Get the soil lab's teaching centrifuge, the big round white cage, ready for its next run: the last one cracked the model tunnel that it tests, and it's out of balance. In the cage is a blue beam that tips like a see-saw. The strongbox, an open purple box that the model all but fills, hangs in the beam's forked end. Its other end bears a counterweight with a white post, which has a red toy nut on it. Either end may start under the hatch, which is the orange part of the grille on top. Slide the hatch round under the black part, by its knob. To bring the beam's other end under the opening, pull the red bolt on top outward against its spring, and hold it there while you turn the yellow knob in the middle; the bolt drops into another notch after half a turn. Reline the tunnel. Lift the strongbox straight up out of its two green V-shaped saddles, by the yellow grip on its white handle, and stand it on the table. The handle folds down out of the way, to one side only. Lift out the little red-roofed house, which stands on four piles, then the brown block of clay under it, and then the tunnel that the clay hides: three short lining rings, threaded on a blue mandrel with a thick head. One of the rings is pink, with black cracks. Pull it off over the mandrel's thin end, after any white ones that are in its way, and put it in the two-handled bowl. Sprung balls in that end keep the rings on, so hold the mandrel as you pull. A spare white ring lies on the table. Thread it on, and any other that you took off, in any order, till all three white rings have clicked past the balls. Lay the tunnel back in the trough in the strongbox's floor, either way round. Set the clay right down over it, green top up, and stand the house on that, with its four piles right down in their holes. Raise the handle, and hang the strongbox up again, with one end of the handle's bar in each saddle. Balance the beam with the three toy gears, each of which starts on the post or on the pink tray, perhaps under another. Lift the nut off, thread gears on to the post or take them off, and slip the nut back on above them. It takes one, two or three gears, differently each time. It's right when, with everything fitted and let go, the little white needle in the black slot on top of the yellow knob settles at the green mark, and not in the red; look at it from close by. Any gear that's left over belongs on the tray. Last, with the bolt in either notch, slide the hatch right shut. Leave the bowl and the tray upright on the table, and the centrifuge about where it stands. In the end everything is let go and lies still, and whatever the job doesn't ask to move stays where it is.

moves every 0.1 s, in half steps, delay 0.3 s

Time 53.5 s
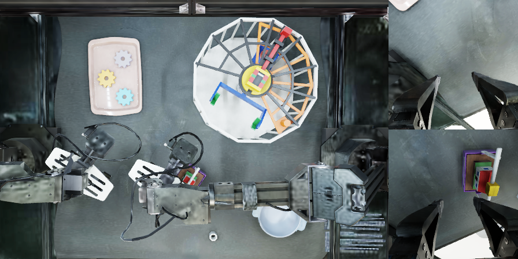C591 R487693216502600498584498446044 L441692222500600501583501444049

R495524512
R497520511
R497520511
R497520511
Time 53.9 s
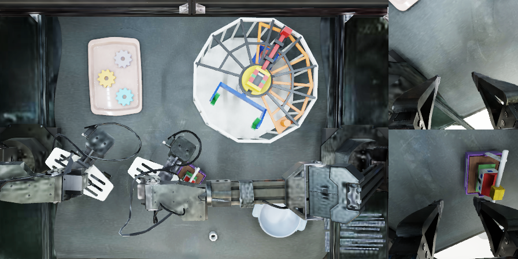C591 R486695216502600498584498446044 L441692222500600501583501444049

R497520511
R496514509
R497508505
R499504502
hold
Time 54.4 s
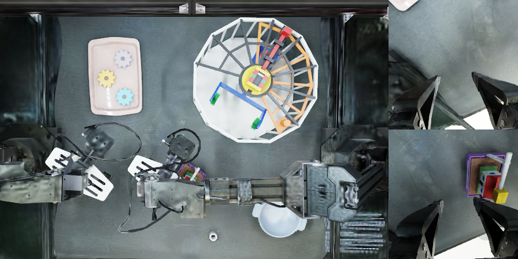C591 R486697217503600498584497445044 L441692222500600501583501444049

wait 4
R526470487
R552444476
R558442470
R547456467501498504500
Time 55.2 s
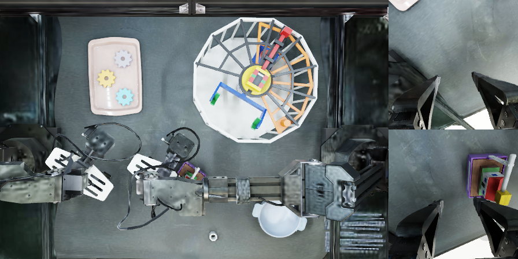C591 R486698218503600498584496445044 L441692222500600501583501444049

R539476467
R532484473
R525484479
R522486482
